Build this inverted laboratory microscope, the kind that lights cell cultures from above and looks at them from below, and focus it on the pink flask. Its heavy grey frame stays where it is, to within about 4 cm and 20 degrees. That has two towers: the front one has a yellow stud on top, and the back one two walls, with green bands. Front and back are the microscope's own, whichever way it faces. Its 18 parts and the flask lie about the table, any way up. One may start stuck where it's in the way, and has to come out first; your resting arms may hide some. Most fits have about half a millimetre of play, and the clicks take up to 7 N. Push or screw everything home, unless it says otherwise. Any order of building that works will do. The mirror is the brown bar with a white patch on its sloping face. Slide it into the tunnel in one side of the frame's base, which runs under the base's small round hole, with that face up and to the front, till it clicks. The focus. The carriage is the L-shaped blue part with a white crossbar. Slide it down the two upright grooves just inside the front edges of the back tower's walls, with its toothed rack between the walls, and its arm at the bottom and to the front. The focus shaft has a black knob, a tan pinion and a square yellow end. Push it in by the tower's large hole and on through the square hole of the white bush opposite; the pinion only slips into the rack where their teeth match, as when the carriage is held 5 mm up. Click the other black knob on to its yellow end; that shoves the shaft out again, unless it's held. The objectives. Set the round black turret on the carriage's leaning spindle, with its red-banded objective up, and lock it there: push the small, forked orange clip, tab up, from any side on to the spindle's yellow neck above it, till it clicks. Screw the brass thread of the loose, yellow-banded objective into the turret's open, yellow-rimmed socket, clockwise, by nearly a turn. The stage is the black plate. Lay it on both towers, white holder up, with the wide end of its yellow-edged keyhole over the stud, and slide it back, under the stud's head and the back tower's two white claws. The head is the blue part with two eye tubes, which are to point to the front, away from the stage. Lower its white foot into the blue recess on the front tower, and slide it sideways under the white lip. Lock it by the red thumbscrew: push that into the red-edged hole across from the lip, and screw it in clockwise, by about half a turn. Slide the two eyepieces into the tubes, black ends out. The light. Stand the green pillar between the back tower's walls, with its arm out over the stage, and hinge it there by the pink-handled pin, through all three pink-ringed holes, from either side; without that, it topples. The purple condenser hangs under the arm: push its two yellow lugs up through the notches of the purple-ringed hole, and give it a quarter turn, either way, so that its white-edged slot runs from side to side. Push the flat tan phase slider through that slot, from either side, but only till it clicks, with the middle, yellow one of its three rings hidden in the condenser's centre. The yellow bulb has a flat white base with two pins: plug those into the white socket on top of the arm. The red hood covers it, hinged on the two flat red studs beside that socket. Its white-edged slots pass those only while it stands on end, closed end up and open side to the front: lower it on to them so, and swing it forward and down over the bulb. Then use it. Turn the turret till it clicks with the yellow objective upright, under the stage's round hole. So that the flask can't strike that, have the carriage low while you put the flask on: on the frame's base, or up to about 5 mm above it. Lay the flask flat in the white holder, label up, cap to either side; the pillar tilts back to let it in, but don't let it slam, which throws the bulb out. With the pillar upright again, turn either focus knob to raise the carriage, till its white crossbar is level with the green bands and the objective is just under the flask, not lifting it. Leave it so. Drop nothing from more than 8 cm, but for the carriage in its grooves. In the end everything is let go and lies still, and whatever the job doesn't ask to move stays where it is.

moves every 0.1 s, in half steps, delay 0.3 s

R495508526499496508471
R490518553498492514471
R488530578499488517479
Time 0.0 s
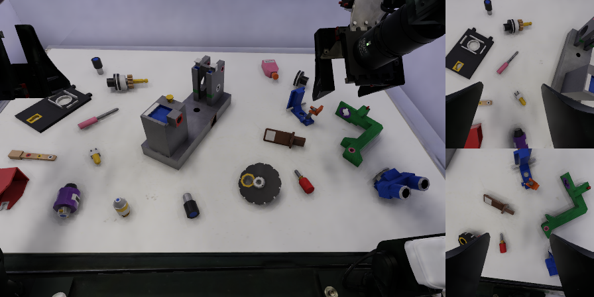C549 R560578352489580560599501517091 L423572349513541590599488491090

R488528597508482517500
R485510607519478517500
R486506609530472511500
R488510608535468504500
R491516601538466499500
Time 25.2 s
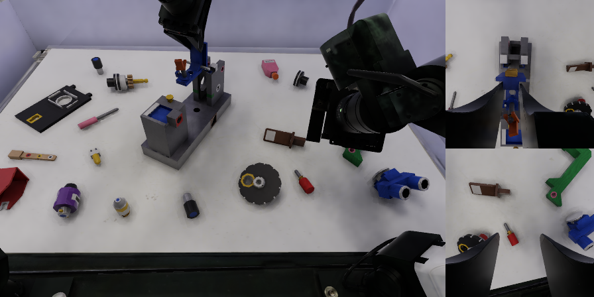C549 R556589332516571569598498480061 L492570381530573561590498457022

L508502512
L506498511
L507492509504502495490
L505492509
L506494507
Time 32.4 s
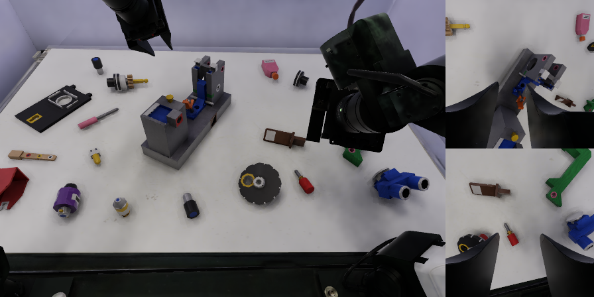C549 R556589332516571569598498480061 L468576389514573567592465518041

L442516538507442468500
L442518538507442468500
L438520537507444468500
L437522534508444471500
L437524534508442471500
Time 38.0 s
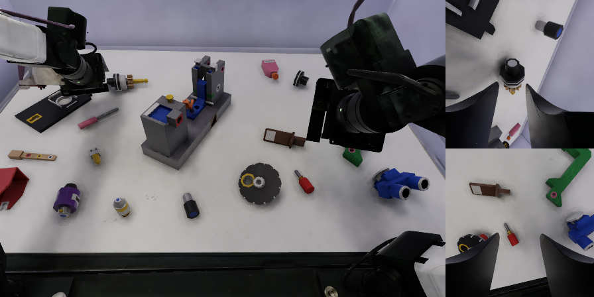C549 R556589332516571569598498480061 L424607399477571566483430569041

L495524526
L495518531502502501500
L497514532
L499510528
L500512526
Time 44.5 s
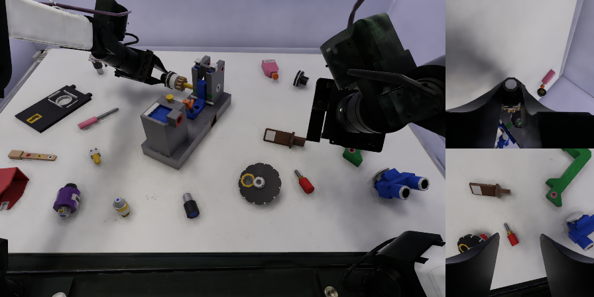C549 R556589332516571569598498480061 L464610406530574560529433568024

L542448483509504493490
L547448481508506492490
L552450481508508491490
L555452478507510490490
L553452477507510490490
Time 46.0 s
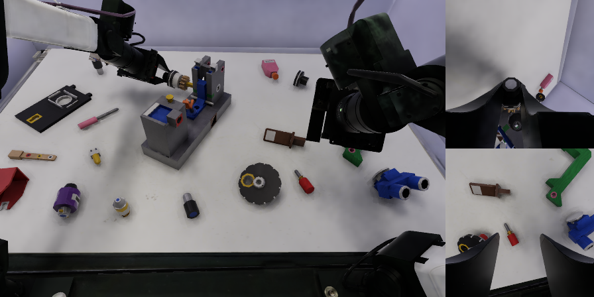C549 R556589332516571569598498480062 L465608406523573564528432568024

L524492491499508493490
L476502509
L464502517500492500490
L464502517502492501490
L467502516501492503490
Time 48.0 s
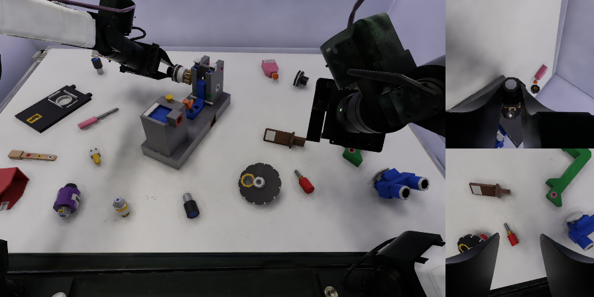C549 R556589332516571569598498480062 L471603404530570564527429565024

L491502501
L491502501
L490502502
L493502501
hold
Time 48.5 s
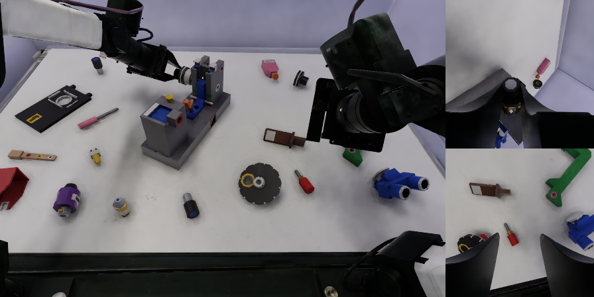C549 R556589332516571569598498480062 L473603403533570563529429564024

hold
hold
hold
hold
hold
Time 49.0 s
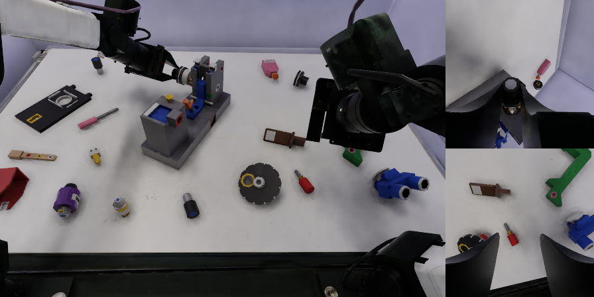C549 R556589332516571569598498480062 L472603403532571563529429565024

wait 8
L501502498499502497490
L501502498499504497490
L501502498500506496490
L498502499500508496490
L494504499500508496490
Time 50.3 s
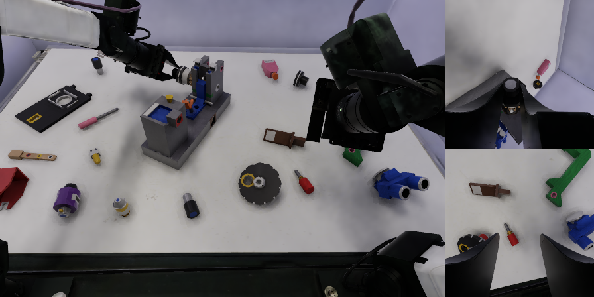C549 R556589332516571569598498480062 L472603403533571563529429565024

L490504502500508496490
L492506503
L494506504
L497508503
L497510501
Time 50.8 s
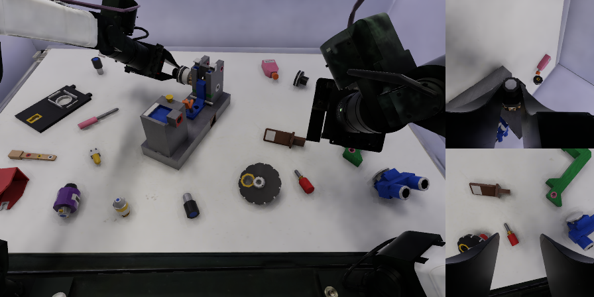C549 R556589332516571569598498480062 L473602403537570561529429564024

L497512503
L495510502
L497506503
hold
L499496502
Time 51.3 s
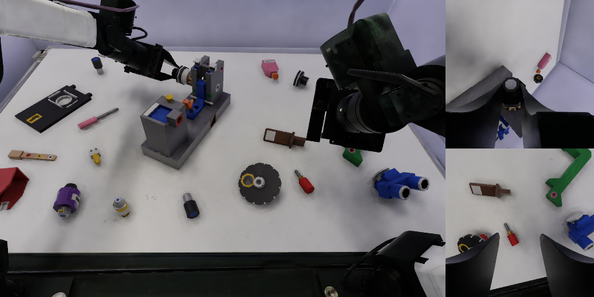C549 R556589332516571569598498480062 L472603403539570560530429564024

L502496501
L501496503
L501496503
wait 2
L503496499
L503496497
L506496496
L507498494
L509498493
L510498491
L513498490
L514498488
L514498487
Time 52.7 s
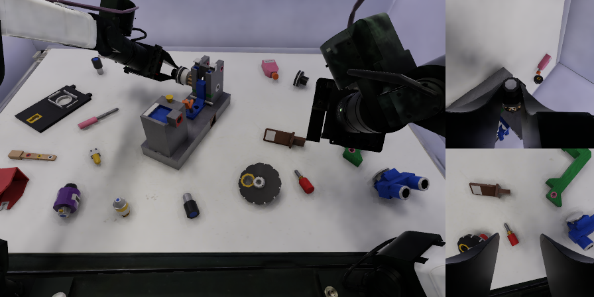C549 R556589332516571569598498480062 L472603403539569561530428563024

L518498484
L520500485
L520500485
L514500487
L508502486
L506502487
L507502488
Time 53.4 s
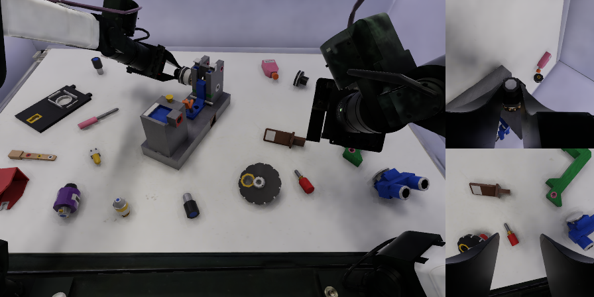C549 R556589332516571569598498480062 L474603403539569561530428562024

L507500488
L506502487
L506500487
L504494491
L505492493
L505494493
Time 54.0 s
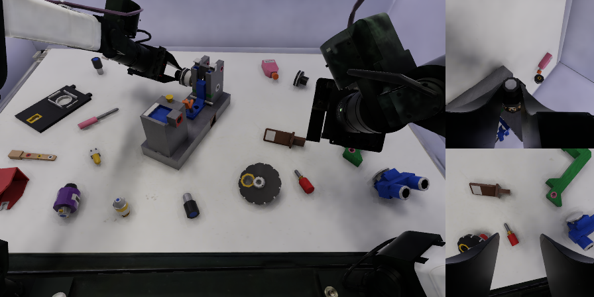C549 R556589332516571569598498480062 L474604402538570561530429563024

L504494495
L504494495
L502496496
L498496499
L493496501
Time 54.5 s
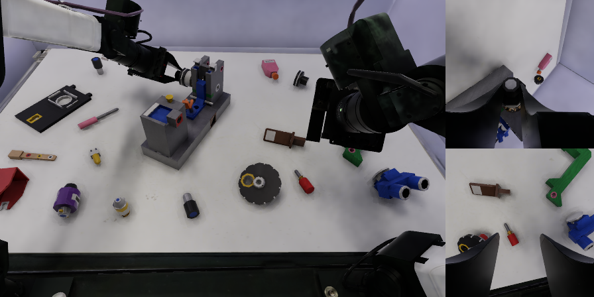C549 R556589332516571569598498480062 L475604402537570561529429564024

L493496501
L494496499
L496496498
L498496499
hold
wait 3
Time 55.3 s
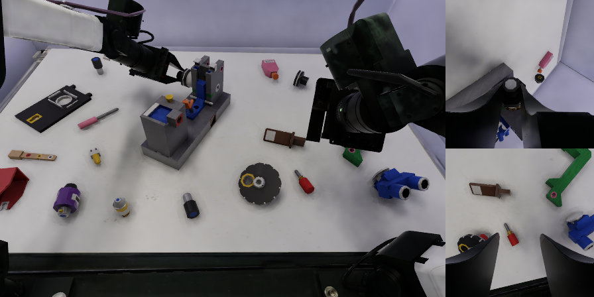C549 R556589332516571569598498480062 L476604401538570561530429564024

L501498498499502502490
L504498500
L507500499497500503490
L510500498
L512500497493500506490
L512500497491500507490
L500500500500500500490
L500500500500500500490
hold
L507500499
L507500499498502499490
L507502499496502500490
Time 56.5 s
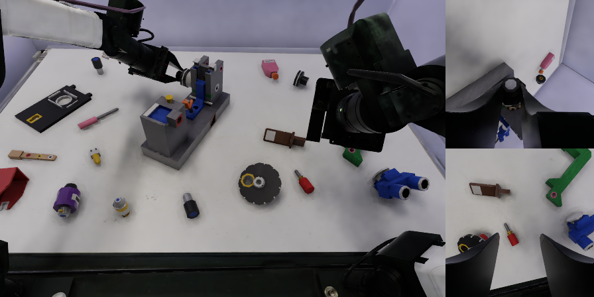C549 R556589332516571569598498480062 L475603401536572560531430565024

L510500498492502503490
L510500498489502504490
L510502498487502505490
L508502501488502503490
L510502502488502503490
L512502503488502503490
L513502501488502503490
L513502501488502503490
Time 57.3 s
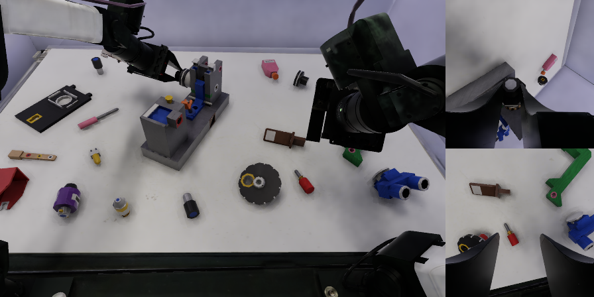C549 R556589332516571569598498480062 L475603400534575557532434568024

L513502501489502504490
L514502502487502505490
L514502502487502505490
L515502500487502505490
L515502500489502504490
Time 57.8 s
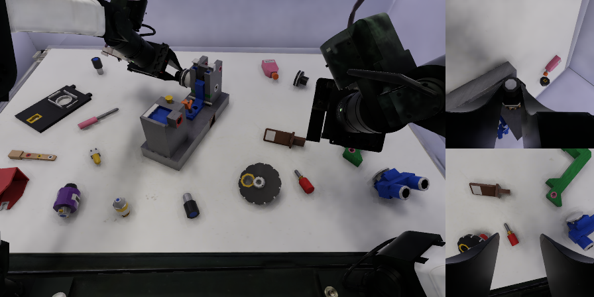C549 R556589332516571569598498480062 L475603400532579551534440572024

L517502501489502504490
L517502501489502504490
L517504501487502505490
L518504499487502505490
L520504500488502503490
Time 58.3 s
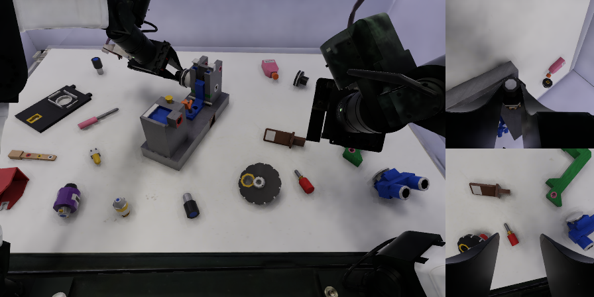C549 R556589332516571569598498480062 L475603400530584546536445576024

L520506500489502504490
L520506500489502504490
L520506498489502504490
L520506498489502504490
L522506499489502504490
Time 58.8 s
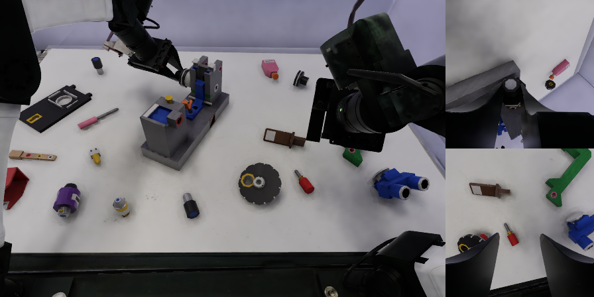C549 R556589332516571569598498480062 L475603400528587541537451579024

L522504499489502506490
L523506497489502506490
L523506497489502504490
L527504494492502503490
L531504494
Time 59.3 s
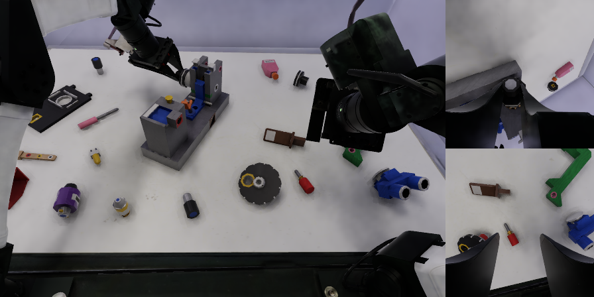C549 R556589332516571569598498480062 L475603400526590535539458582024

L534504493
L537504490
L537504490
L537504490
L536504492
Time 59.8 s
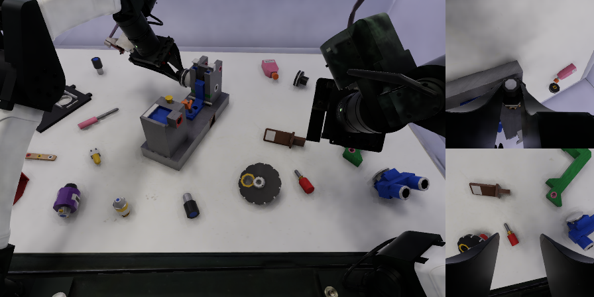C549 R556589332516571569598498480062 L475603400525591532539460583024

L536504492
L534504491
L534504491
L533504490498502495490
L533504490498502495490
L529502493499502493490
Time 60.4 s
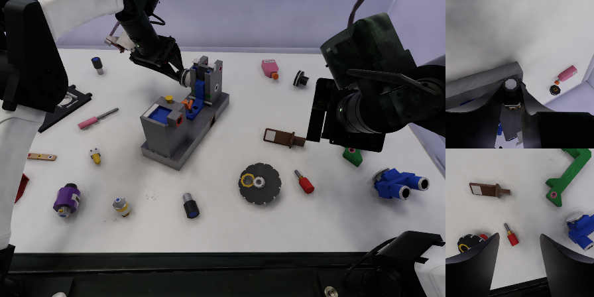C549 R556589332516571569598498480062 L475603400522592533540461583024

L524500495499502493490
L519496497501500492490
L519496497501502492490
L519496495499502491490
L520494493499502491490
L520498489497502492490
L517502486496502494490
L515506485493502495490
L514508487495502496490
L516508489495502496490
L517506490498502495490
L522502490
L524502489
L527502488
L530502485
L533502484
L533502484
L533502484
L533502484
L533502484
L533502484
L533502484
L532502486
L532502486
L527500488499500493490
L523498492501500494490
L519496497501502492490
L518496499501502492490
L519492495501502492490
L520490493499502491490
L517494490499504493490
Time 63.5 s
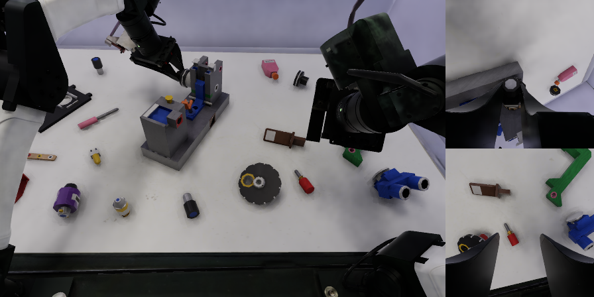C549 R556589332516571569598498480062 L475603400521592533539461583024

L516500487496504494490
L514504482493504495490
L514504482493504495490
L514508487495504496490
L514510488495502496490
L516504489498502495490
L519500491
L522500490
L525500487
L530500487
L533500484
L532500486
L530500485
L530500485
L530500485
L530500485
L530500485
L528500486
L528500486
L528500486
L525500487
L525500487
L525500487
L525500487
L519500491
L514500493500500496490
L509498495
L509498495
L512498492
L517500490
L520500489
L523500488
L523500488
L523498488
L523500488
L523500488
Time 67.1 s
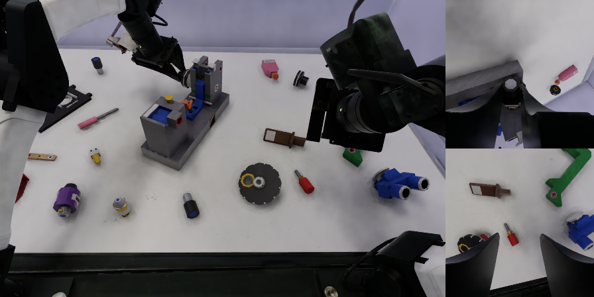C549 R556589332516571569598498480062 L476603400521592533539461583024

L523500488
L523500488
L523500488
L523500488
L520496493
L520494498501500494490
L519492502503500493490
L520488498501500492490
L520484493501502492490
L519490491499502493490
L516494487496502494490
L515498485495502496490
L513504480493502497490
L513504480493502497490
L512508483493502497490
L513512486494500498490
L511506490
L509502493497500497490
L509498495
L511498494
L515498491
L519498491
L523498488
L523498488
L522498490
L523498488
L523498488
L522498490
L522498490
L522498490
L522498490
L520496493500498496490
L520492500503498493490
L519490502503498493490
L520488498501500492490
L522484494501500492490
L519488491499500493490
L518494488498502495490
L516498483495502496490
L515502480493502497490
L514506478493502497490
L512508481493500497490
L513512486494500498490
L511508490
L509502493497500497490
L509498495500498496490
L511498494
L515498491
L520498489
L523498488
L523498488
L523500488
L523498488
L523498488
L520498489
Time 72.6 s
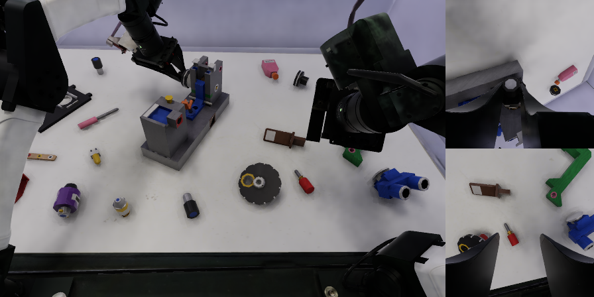C549 R556589332516571569598498480062 L476603400521592533539461583024

L523498488
L523498488
L523498488
L520496493
L520492498502500494490
L520490500503500493490
L521486496501500492490
L522482494501502492490
L520486489499502493490
L519492486498502495490
L516496483495502496490
L516500479493502497490
L514504478492504499490
L512508481492502499490
L513512484494502499490
L515508485
L516504487496500498490
L519500486
L520496489499500497490
L520496489
L520498489
L520498489
L520498489
L520498489
L520498489
L520498489
L520498489
L520494493500500496490
L520490498502500494490
L520488500503500493490
L521486496503500493490
L520482493501502492490
L520486489501502494490
L517492486498502495490
L516496483495502496490
L516500479494502498490
L514504478492502499490
L512508481494502499490
L512510483
L513508486496500498490
L514504487
L516500487
L518496488499500497490
L518496488
L518496488
L518496488
L518498488
L518498488
L518498488
L518498488
L518498488
L516494494500500496490
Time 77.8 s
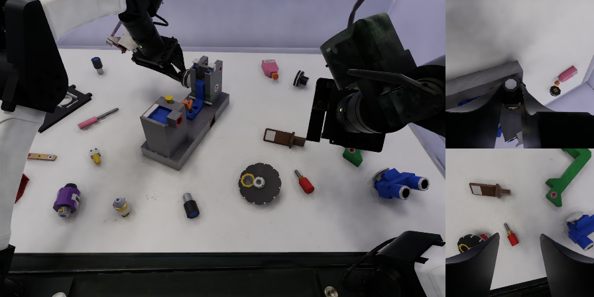C549 R556589332516571569598498480062 L476603399520592534539461583024

L513492499502498494490
L512488503503498493490
L513486499501500492490
L515482496501500492490
L514486493499500493490
L512492488498502495490
L509496484495502496490
L508500482493502497490
L507504479492502499490
L505508483492500499490
L506510487494500499490
L505506489496500498490
L503500493
L504496495499498497490
L508496492
L510496491
L516496489
L518498488
L518498488
L518496488
L518498488
L518498488
L518498488
L516498489
L518496488
L518498488
L516494494
L513490499501500494490
L514488504503500493490
L513484499503502493490
L515482496501502492490
L514486493499502493490
L512490488498502495490
L511496485495502496490
L508500482493504497490
L507502479492504499490
L507506483494502499490
L506510487494502499490
L505504489496502498490
L503500493497500497490
L502496494
L507496494
L510496491
L513496490
L516496487
L516496487
L516496487
L516496489
L516496489
L516496489
L516496489
L516496489
L516496489
L516492494502500496490
L513488499502500494490
L513488501505500493490
L514484497503500493490
L516480494503502493490
L513484490501502494490
L510490487498502495490
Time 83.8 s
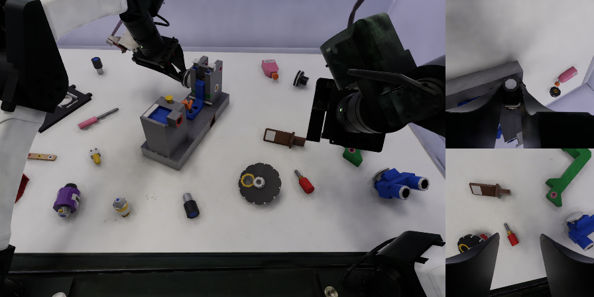C549 R556589332516571569598498480062 L476603399519592534539461583024

L509494484495502496490
L506500481494502498490
L505502478492504499490
L503506482494502499490
L504508486
L506506487
L507502488496500498490
L509498489
L513494490499500497490
L511494490
L511494490
L511494490
L511496490
L511496490
L511494490
L510496491
L511496490
L511492496502500496490
L511488500
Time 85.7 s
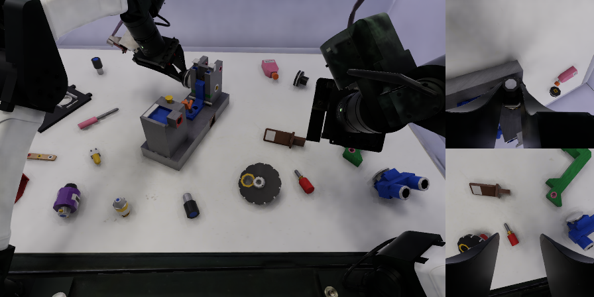C549 R556589332516571569598498480062 L477603399519592534539461583024

L513488501502500494490
L513482499502502494490
L513480495501502494490
L513484490500502496490
L510490487498502495490
L507494483495502496490
L506498481494504499490
L505502478492504499490
L503504482494502499490
L502508486494502499490
L504506486
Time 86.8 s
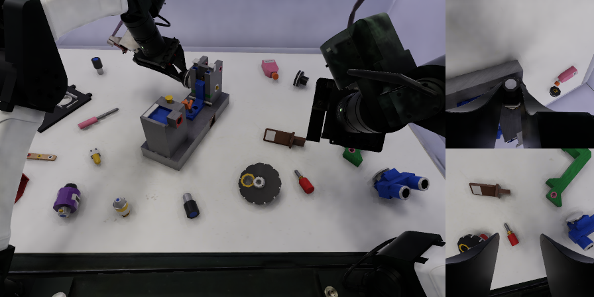C549 R556589332516571569598498480062 L477603399519592534539461583024

L506502487496502498490
L507498490
L508494491498500499490
L508494491
L508494491
L508494491
L508494491
L508494492
L508494492
L508494492
L506494492
L508496492499502497490
L507496494
L509496495502504496490
L509496495
L508498497503504497490
L510498498503506497490
L509498499504506495490
L509500499504508495490
L509500499506508496490
L510500502506510496490
L510502502506510496490
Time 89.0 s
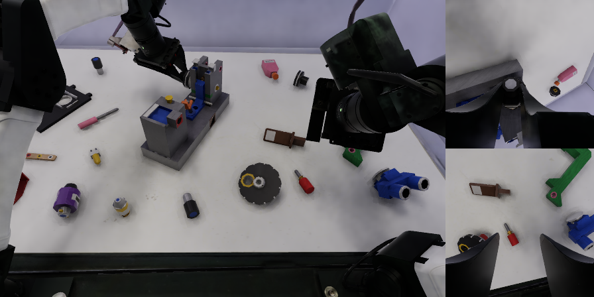C549 R556589332516571569598498480062 L477603399519592535539460583024

L511500500506508496490
L511500500507508494490
L511500500507508494490
L511502500507508494490
L511500500507508494490
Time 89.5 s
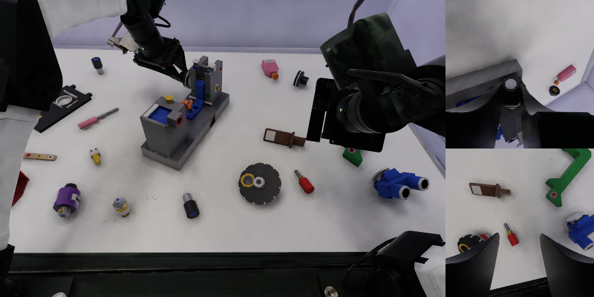C549 R556589332516571569598498480062 L477603399519591537539458582024

L511502500505508493490
L511502500504506495490
L510502498502504494490
L510502498502504494490
L510502498502504494490
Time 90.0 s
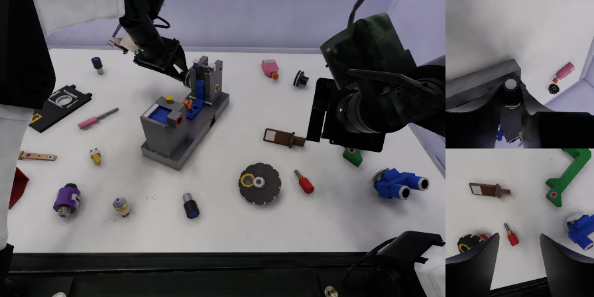C549 R556589332516571569598498480062 L478603399521589540540455580024

L510502498502504496490
L510502498500504496490
L510502498500504496490
L510502498500504496490
L510502498500504496490
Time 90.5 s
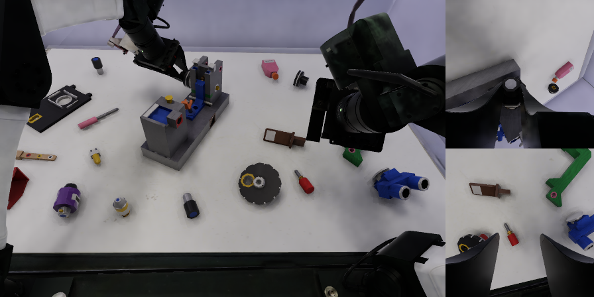C549 R556589332516571569598498480062 L478603399522588541539453579024

L510502498
L510502498500504496490
L507502499
L505502498501502498490
L503502499
L501502498
L502504496
L504504495
L507504494
L509504493
L512504492
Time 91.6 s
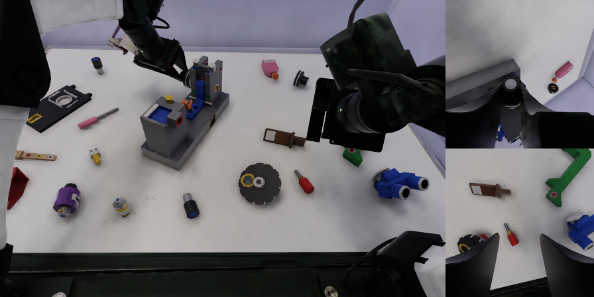C549 R556589332516571569598498480062 L478603399522588542539453579024

L515504491
L513504490
L512504492
L512504492
L514504493
L514504493
L515504491
L512504492
L512504492
R497502516498492495482 L511504494
R493502532496484489482 L509502495
R489502556495470482487 L505502498
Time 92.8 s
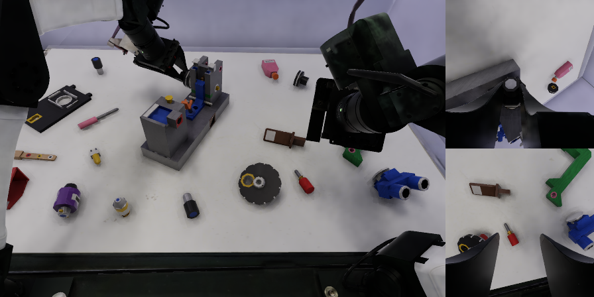C549 R556589332516571569598498480062 L478603399522588542539452579024

R482496577496460479500 L503502499
R477488594501452478500 L500502500501502498490
R475482603502446479500 L498502504
R479480609507444479500
R482482612508442477500
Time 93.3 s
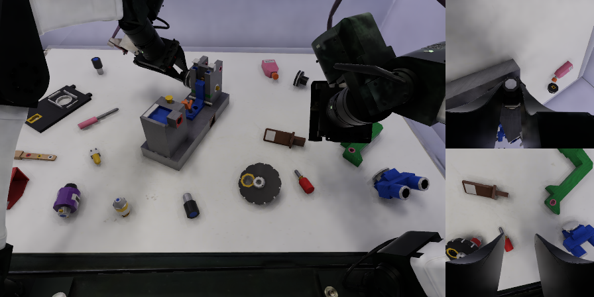C549 R557593339516575565599485493044 L478603399522588542539452579024

R486488614510442476500
R487488616511442474500
R492488619515442476500
R493486621515442476500
R492482595516456483500
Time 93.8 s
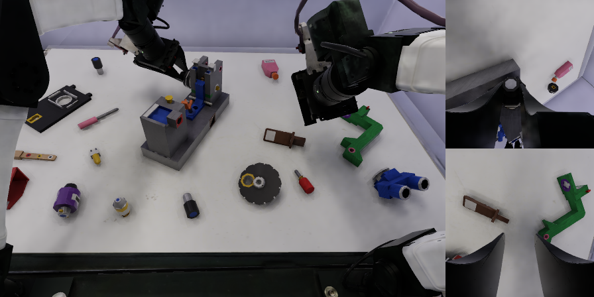C549 R556595354509575565594472519044 L478603399522588542539452579024

R494482595518456484500
R497484597519456482500
R498484586517462486500
R503488593519462482500
R503490595519458480500
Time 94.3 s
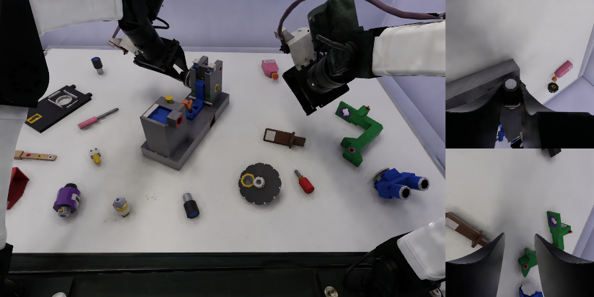C549 R558598369502574568581459542044 L478603399523588542540452578024

R500484587520464485500
R505490594521462483500
R509492595521460481500
R504486587521464483500
R508490586521466483500
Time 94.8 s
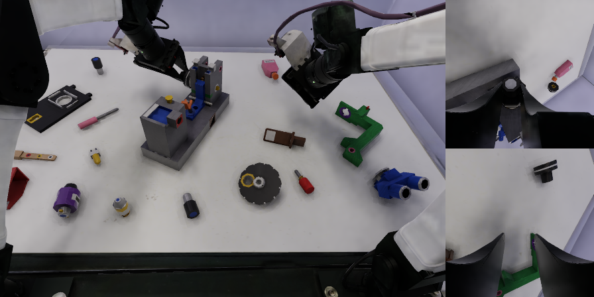C549 R562602383498571570565448555044 L478603399523588542540452578024

R505490580521466483500
R503486580522468485500
R504490571520472489500
R502488562519476491500
R497484558518478493500
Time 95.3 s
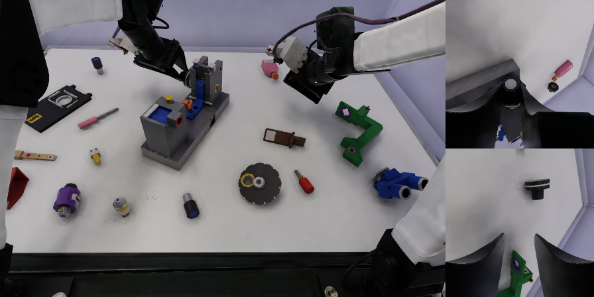C549 R566606394495569572548438562044 L478603399523588542540452578024

R496480550517482496500
R494480545516484498500
R494480543513488499500
R495482541513488499500
R495484537513490501500
